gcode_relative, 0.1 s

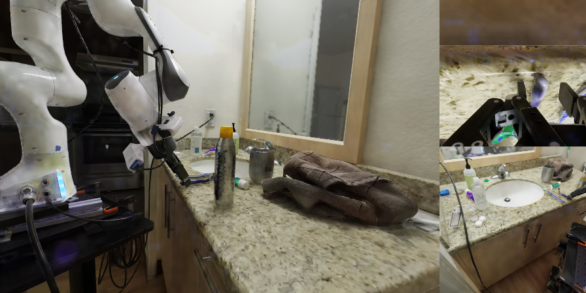R 257 -338 17, 55 -13 -82, 43 89 15, 43. Camera -213 -811 219, 80 58 -14, 59 -80 4

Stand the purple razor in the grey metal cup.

G91 G1 X-0.4 Y-0.2 Z0.1 A0.0 B0.0 C0.0 S43.8
